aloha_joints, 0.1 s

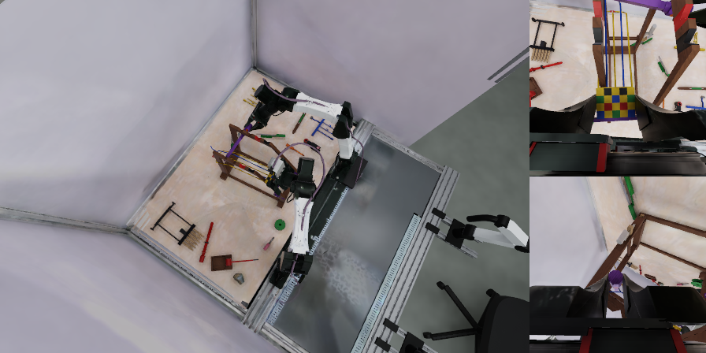R joints 12 112 112 -54 -14 101, 479 -124 248, 49 38 -78, -85 2 -53, 24. L joints -66 92 91 -59 -52 -56, 256 27 262, 84 4 -54, 6 -100 3, 72. Camera 128 300 1298, 15 -24 -96, -84 -54 1
[-1.156, 1.602, 1.591, -1.035, -0.901, -0.980, 0.81, 0.214, 1.948, 1.952, -0.945, -0.251, 1.759, 0.27]

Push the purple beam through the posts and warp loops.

[-1.126, 1.599, 1.630, -1.026, -0.869, -0.939, 0.35, 0.212, 1.951, 1.957, -0.980, -0.266, 1.736, 0.00]
